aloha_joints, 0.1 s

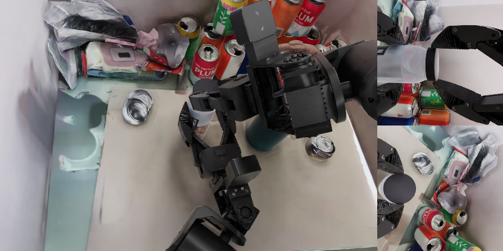R joints -106 -19 121 -113 -134 0 -51, 466 73 205, 54 27 -80, 45 -89 1, 55. L joints 5 6 -38 -87 -1 -15 50, 476 76 139, 98 20 1, 20 -98 0, 58. Camera 154 203 706, 42 -15 -89, -7 -99 14
[0.088, 0.105, -0.657, -1.521, -0.015, -0.254, 0.879, 0.63, -1.853, -0.330, 2.119, -1.967, -2.343, -0.004, -0.885, 0.59]

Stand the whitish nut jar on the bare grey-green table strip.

[0.087, 0.106, -0.657, -1.520, -0.014, -0.253, 0.878, 0.58, -1.850, -0.330, 2.115, -1.972, -2.345, -0.009, -0.883, 1.00]
